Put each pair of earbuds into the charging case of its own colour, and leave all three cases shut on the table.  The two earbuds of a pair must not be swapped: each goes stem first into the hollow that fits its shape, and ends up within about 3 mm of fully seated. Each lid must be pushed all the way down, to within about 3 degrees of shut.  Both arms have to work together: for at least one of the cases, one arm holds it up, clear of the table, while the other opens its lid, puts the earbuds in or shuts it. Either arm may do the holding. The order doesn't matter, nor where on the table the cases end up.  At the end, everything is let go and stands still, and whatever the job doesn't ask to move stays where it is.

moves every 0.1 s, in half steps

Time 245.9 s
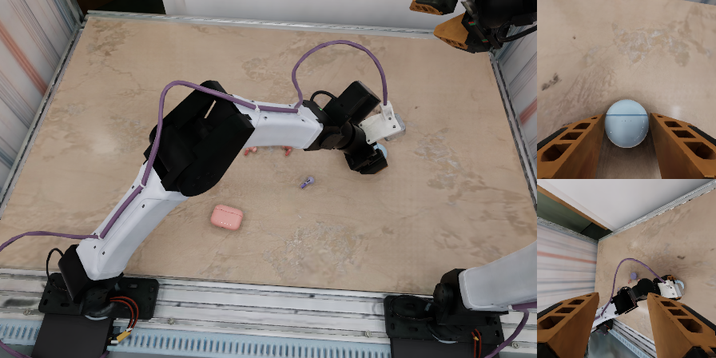C561 R556590367446565554575566497060 L562676365568570519527499404049

L497504499
hold
hold
L500500500500498500518
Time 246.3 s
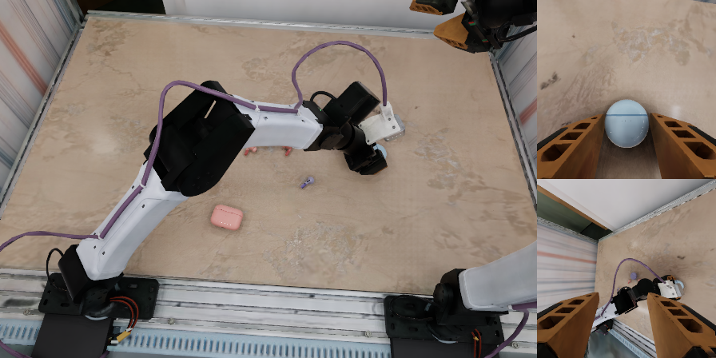C561 R556590367446565554576565497060 L562676365568571519527499404052

L500500500498498501518
L500500500498500501511
hold
hold
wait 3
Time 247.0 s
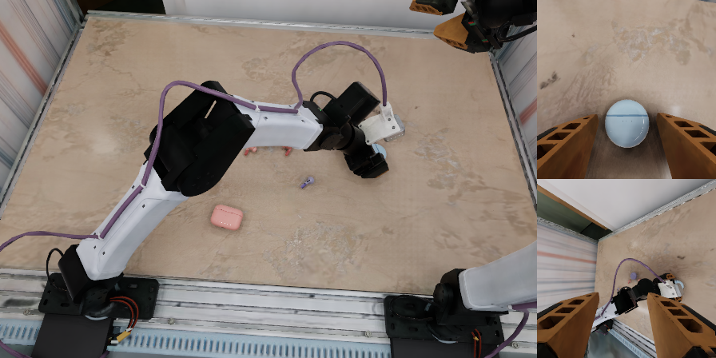C561 R556590367446565554576565497060 L562676365568571519527499404066

L498494501
L500488500502498499500
L499472503503498497500
L501456502504498494500
L494432507507494491500
L487408512508490488500
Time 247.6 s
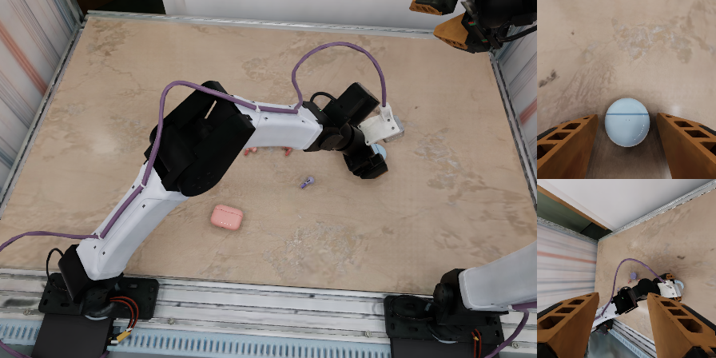C561 R556590367446565554576565497060 L561677365567571519528500404066

L461390520510480487500
L441372530512472487500
L426378536511466485500
L420390547511464485500
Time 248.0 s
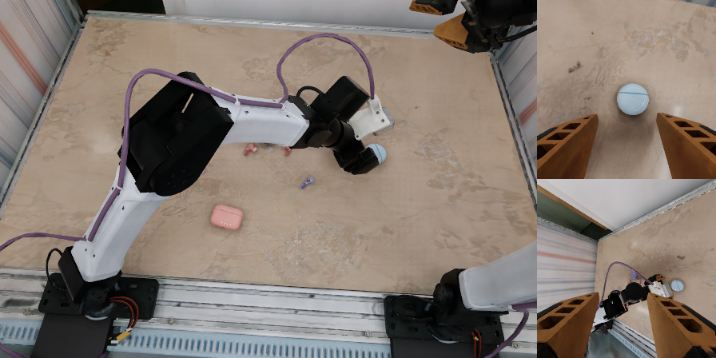C561 R556590367446565554576565497060 L552669365564572527537501407066

L421412549509464486500
L417432546508464488500
L417440540506464489500
L420440536508466488500
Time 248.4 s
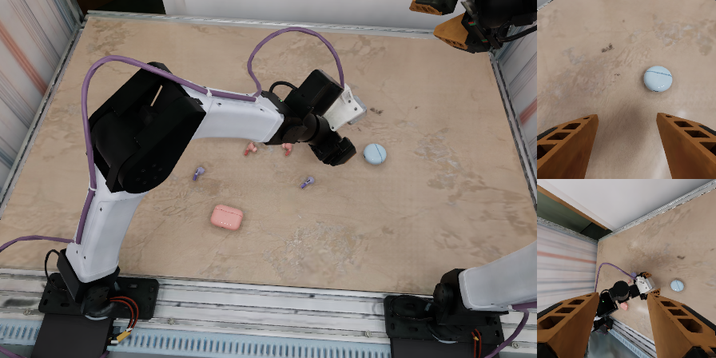C561 R556590367446565554576565497060 L537668369558574536551501414066

L421440538510466487500
L419444541509466486500
L427448538509468486500
L425454534510468487500
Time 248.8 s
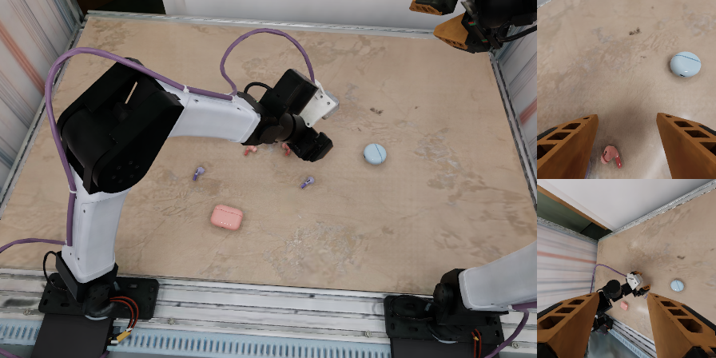C561 R556590367446565554576565497060 L524669372551575543563501423066

L424458530510468487500
L442452527510474487500
L447452528512474487500
L453452527512476487500
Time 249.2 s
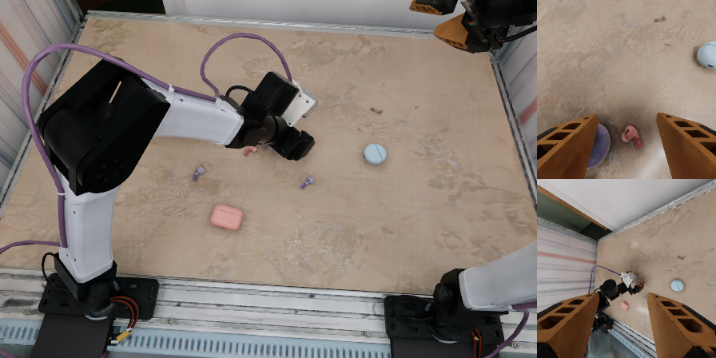C561 R556590367446565554576565497060 L514671374545576548572501430066

L454454520512480487500
L459454521511482489500
L463452521513482488500
L469454519511484489500
